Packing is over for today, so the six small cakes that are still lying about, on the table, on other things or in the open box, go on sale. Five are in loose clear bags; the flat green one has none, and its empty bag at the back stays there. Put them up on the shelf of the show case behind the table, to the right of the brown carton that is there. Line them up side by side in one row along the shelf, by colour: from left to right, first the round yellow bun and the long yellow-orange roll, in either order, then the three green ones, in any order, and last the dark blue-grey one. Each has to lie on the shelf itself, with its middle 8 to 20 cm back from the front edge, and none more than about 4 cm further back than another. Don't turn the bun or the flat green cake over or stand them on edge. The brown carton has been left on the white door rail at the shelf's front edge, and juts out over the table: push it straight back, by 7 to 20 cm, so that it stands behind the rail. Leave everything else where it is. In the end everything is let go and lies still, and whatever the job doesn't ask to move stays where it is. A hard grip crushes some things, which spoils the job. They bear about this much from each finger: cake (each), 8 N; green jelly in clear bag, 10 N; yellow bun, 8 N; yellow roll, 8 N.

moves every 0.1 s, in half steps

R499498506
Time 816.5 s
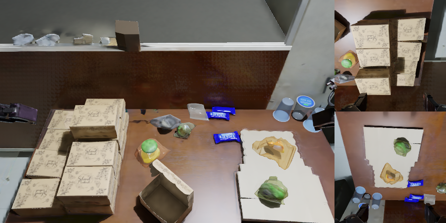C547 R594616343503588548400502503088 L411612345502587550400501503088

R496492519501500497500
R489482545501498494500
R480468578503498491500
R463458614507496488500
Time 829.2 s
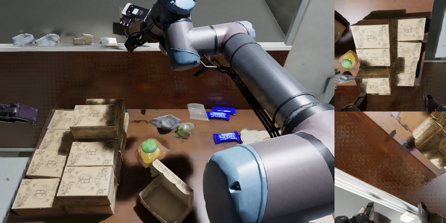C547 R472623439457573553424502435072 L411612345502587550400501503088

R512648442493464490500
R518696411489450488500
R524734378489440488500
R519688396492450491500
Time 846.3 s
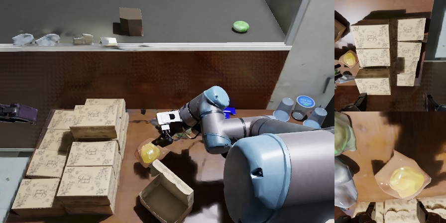C547 R483695392435575510485500401067 L411612345502587550400501503088

R467562433502480503500
R483534463501490502500
R491518482
R496510493
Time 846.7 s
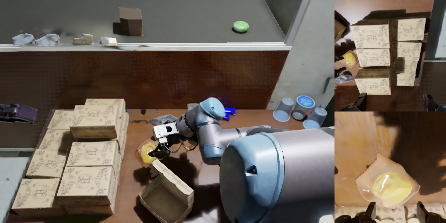C547 R480701386433574506491500400067 L411612345502587550400501503088

R498506497
hold
hold
hold
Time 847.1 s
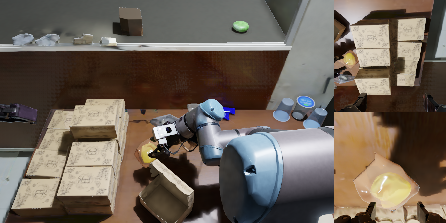C547 R480701385433574506491500400067 L411612345502587550400501503088

hold
hold
R496510505500500500520
R492520506500500500520
R487530509500500500520
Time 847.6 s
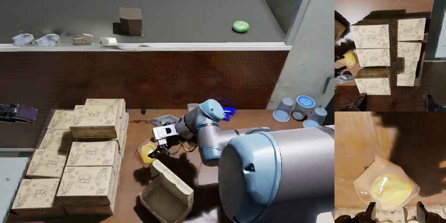C547 R480703385433574506491500400074 L411612345502587550400501503088

R488528508500500500520
R487530509500500500506
R487532509
R487532509
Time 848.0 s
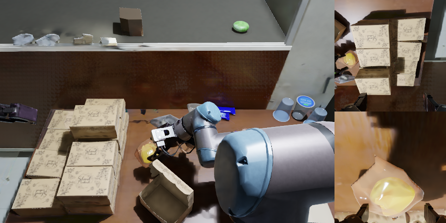C547 R478706386433574506491500400087 L411612345502587550400501503088

R487532509
R487532509
R488526508
R492520506
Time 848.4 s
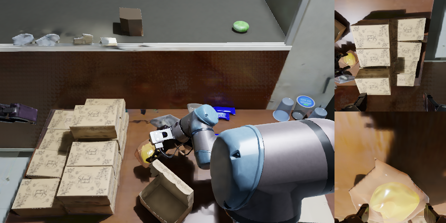C547 R476710387433574506491500400087 L411612345502587550400501503088

R493516504
R495510503
R497506502
R498504504500500500485
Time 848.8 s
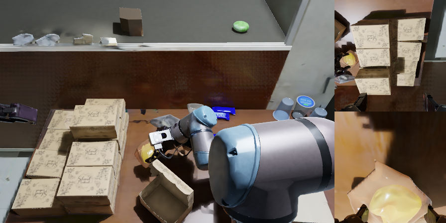C547 R476712387433574506491500400087 L411612345502587550400501503088

R498502504500500500485
R499502503500500500485
hold
hold
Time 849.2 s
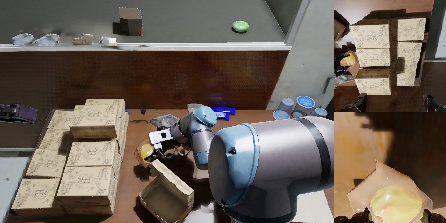C547 R476712388433574506491500400073 L411612345502587550400501503088

hold
R505488497
R508478494
R513468491
R518458491
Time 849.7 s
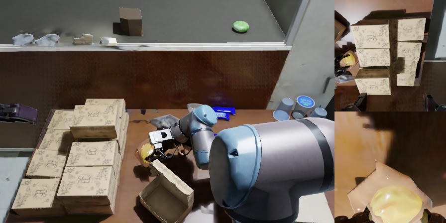C547 R476710387433574506491500400073 L411612345502587550400501503088

R518460491
R514468493
R509478496
R506486498
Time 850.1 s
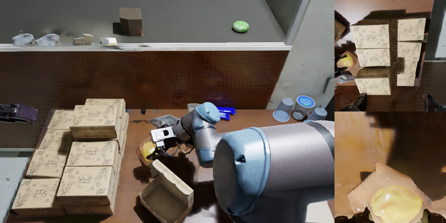C547 R478707386433574506491500400073 L411612345502587550400501503088

R504492499
R502494499
R502496499
hold
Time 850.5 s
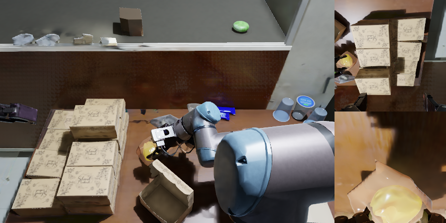C547 R478706386433574506491500400073 L411612345502587550400501503088

hold
R503488512500504500500
R511460548501512497500
R522416601498526494500
R538356658499540491500
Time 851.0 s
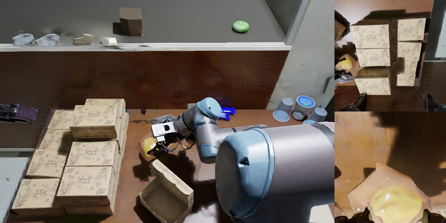C547 R479701391434575509487500401073 L411612345502587550400501503088

R555294701499556491500
R549322667498546494500
R563278677499556496500
R548330626501542497500
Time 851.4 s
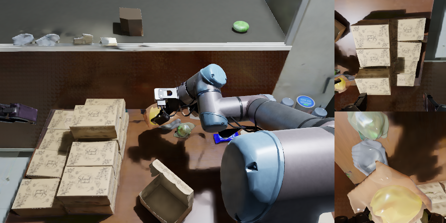C547 R485682411439577520469499405073 L411612345502587550400501503088

R563282638502552499500
R549330602502540499500
R564280611503550501500
R577246608504556502500
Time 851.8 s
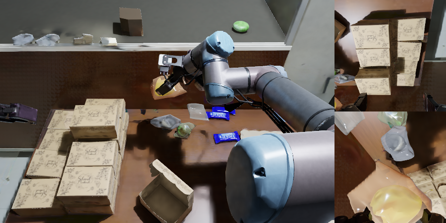C547 R492656427445577533449500414073 L411612345502587550400501503088

R564288582502546503500
R570276573503548505500
R565292555504544507500
R554326541503538505500
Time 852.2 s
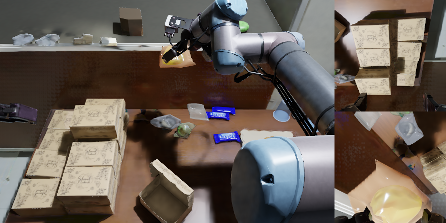C547 R500629437452576544433500426073 L411612345502587550400501503088

R539374527503526505500
R524422515502516503500
R513458508501508502500
R506480506
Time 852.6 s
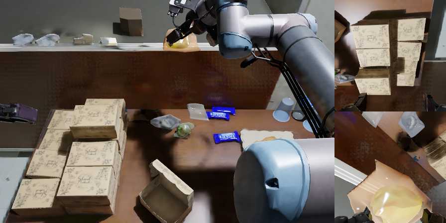C547 R504617439454574549427500432073 L411612345502587550400501503088

R502490503
R501496502
hold
hold
